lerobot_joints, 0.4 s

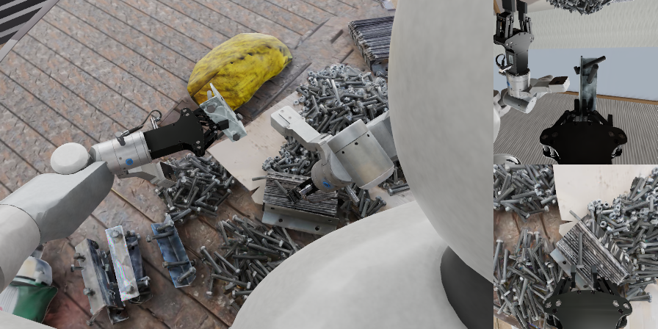R joints 89 31 -116 -121 139 6 -65, 340 -52 101, 36 11 -93, 30 -96 0, 25. L joints -73 49 107 -75 96 36 58, 441 69 247, 4 -100 3, 99 4 9, 3. Camera -12 181 811, 52 -18 -83, -33 -94 0
{"right_j1.pos": 89.3, "right_j2.pos": 31.3, "right_j3.pos": -116.0, "right_j4.pos": -121.2, "right_j5.pos": 139.0, "right_j6.pos": 5.6, "right_j7.pos": -64.7, "right_grip.pos": 36, "left_j1.pos": -72.7, "left_j2.pos": 48.8, "left_j3.pos": 106.5, "left_j4.pos": -74.7, "left_j5.pos": 96.2, "left_j6.pos": 36.0, "left_j7.pos": 57.9, "left_grip.pos": 4}

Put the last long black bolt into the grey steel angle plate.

{"right_j1.pos": 88.2, "right_j2.pos": 30.8, "right_j3.pos": -116.3, "right_j4.pos": -121.2, "right_j5.pos": 138.3, "right_j6.pos": 3.6, "right_j7.pos": -65.2, "right_grip.pos": 36, "left_j1.pos": -72.7, "left_j2.pos": 48.8, "left_j3.pos": 106.5, "left_j4.pos": -74.7, "left_j5.pos": 96.2, "left_j6.pos": 36.0, "left_j7.pos": 57.9, "left_grip.pos": 0}
